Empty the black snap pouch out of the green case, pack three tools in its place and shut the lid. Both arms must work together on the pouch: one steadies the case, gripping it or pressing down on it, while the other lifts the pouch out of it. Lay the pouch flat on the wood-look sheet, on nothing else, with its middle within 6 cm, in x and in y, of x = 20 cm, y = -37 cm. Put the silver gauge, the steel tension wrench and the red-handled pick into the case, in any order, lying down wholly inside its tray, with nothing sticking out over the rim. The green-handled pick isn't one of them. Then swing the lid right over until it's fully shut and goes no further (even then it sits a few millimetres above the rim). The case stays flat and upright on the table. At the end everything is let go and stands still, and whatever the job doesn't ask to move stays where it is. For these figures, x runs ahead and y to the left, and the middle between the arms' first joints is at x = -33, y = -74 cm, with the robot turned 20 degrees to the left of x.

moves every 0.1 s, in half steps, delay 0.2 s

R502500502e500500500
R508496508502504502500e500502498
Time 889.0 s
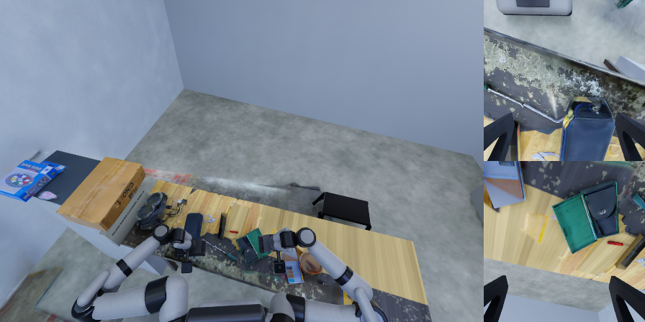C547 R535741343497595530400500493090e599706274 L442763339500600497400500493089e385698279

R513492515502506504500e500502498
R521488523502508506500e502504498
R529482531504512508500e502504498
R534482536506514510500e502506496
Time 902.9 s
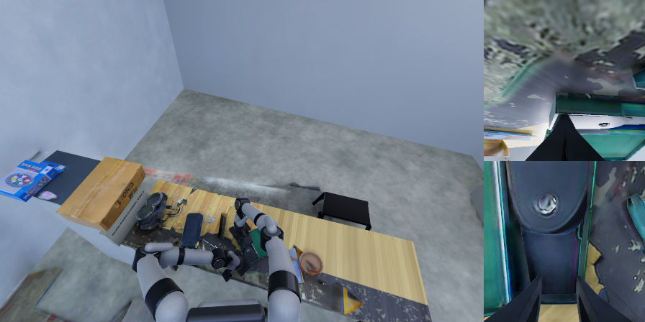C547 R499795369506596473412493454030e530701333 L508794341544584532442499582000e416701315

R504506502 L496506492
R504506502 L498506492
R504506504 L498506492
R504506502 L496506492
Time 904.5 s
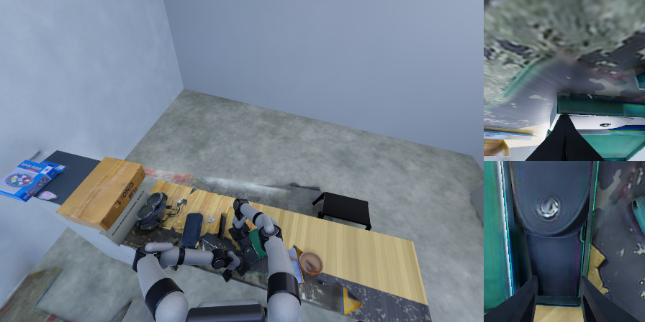C547 R499794368515596478411503454037e528698332 L508794341544584532442500582000e416702315

R502498510506500494500 L496502496
R510500510504502498512 L498502498
R518500511504502498512 L498502498
R516502511502502500507
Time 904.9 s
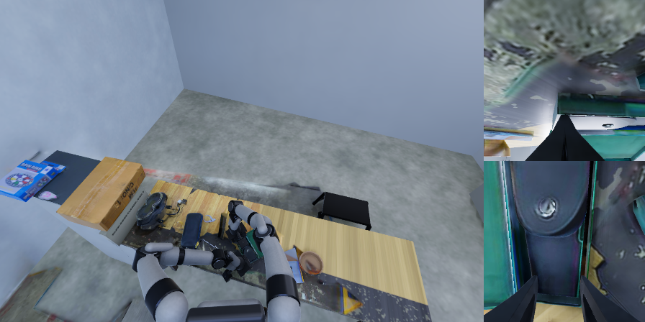C547 R498794368524596482413513453042e524696331 L508794341544584531443500582000e416702315

R512504509500502502500
R504508504498500506500
R504510500494500510500
R506512498493502512500
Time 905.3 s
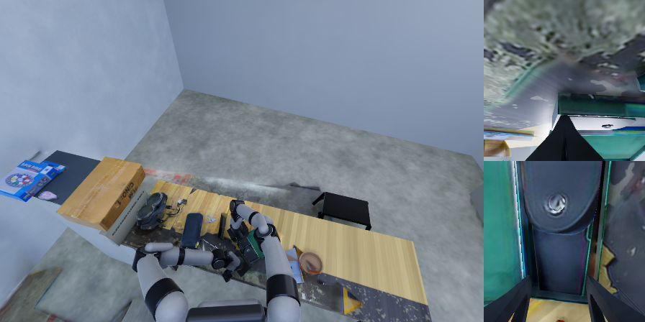C547 R500794370522596483412512453049e525696332 L508794341544584531443500582000e416702315

R510512500494502510500
R508512500496502508494
R502510498496502506494
R502508498e492504498
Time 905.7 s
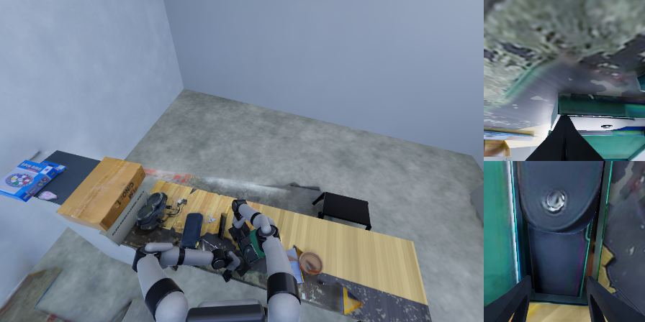C547 R500796370515597479412503453047e526699332 L508794341544584531443500582000e416702315

R504506498
R502504500
R500502504
R502502504
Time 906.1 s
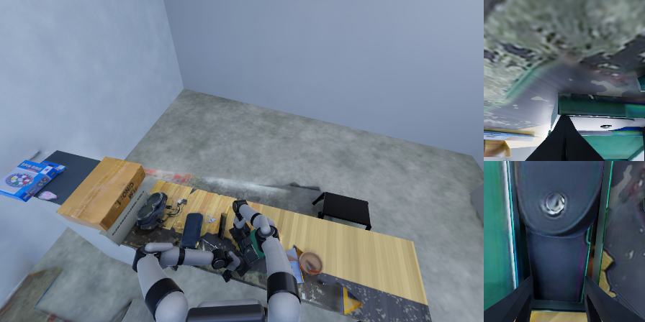C547 R500797369513596477411500454043e525699332 L508794341544584531443500582000e416702315

R502502504
R502502504
R502502504
R502502504
R502502504
R502502504
R502502504
R502502504
R502502504
R504502504
R502502504502500500494
R502502504502500500494
R502502504502500500488
R502502504502500500488
R504502504502500500494
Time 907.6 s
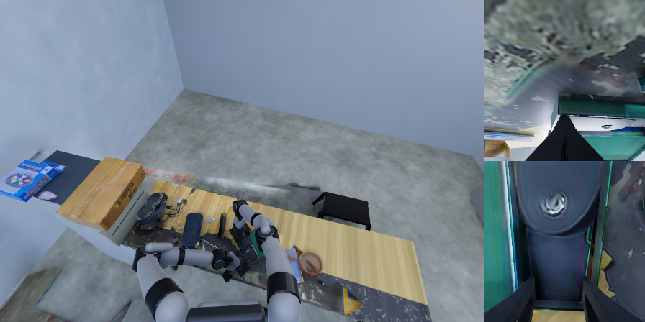C547 R500797369512596477411500454040e525699332 L508794341544584531443500582000e416702315

R504502504502500500494
R504492504510500502494
R504482504518500507504
R506474508520502509500
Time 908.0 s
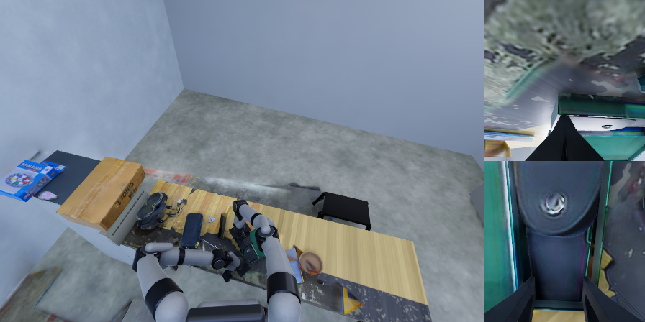C547 R500797369512597478411500453040e527698332 L508794341544584531443500582000e416702315

R507472512520502509500
R503478520512502503500
R499484528
R495490526
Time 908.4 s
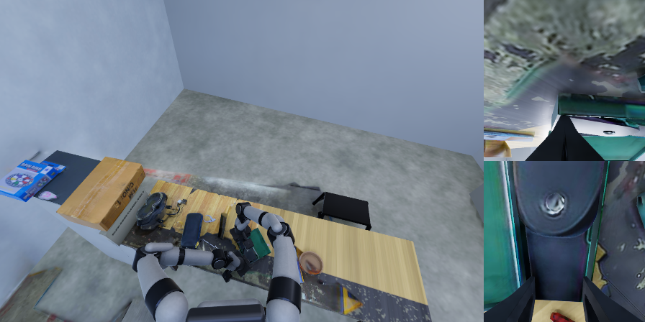C547 R500793370505599489412499453040e536692331 L508794340544584531443500582000e416702315

R493478516486498491500
R500466510471500485500
R500474508483500487500
R498498496494498494500
